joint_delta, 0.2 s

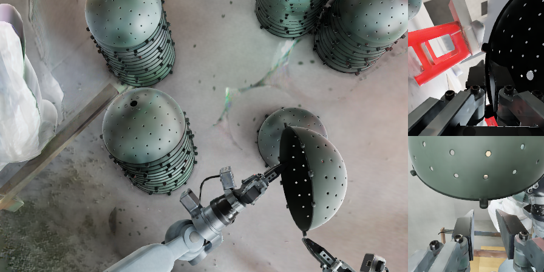R joints -129 32 37 108 101 -21 -63, 206 -190 415, 54 83 10, 8 7 -99, 25. L joints 73 -78 12 -79 -79 -14 44, 370 -130 336, 69 -65 33, -43 -1 90, 5. Camera 145 10 1332, 25 5 -97, 19 -98 0

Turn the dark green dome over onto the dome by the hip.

R505497499506512498515499 L500500500500500500500495
